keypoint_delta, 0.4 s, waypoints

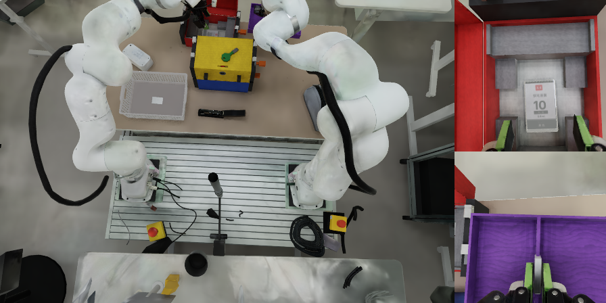R 170 936 780, 5 89 45, 99 0 -12, 8. L -97 1061 855, 39 92 -3, -8 0 -100, 61. Camera 1164, 0 98 22, 100 0 0

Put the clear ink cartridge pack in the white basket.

R500500500507500499492500501 L520586501497502505496502496
